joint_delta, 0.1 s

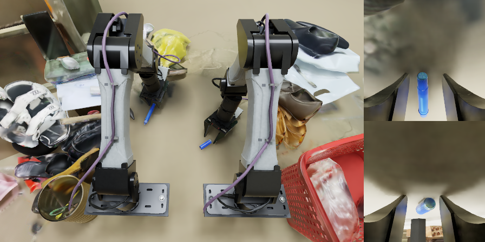R joints -1 143 65 -26 -11 39, 259 -98 14, -23 20 -95, -66 -75 1, 41. L joints -1 145 83 -18 4 16, 412 137 19, 17 -7 -98, -32 -95 1, 41. Camera -85 3 743, 49 2 -87, 1 -100 -1

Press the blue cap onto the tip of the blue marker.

R506452422564519553506 L506483487488492498501
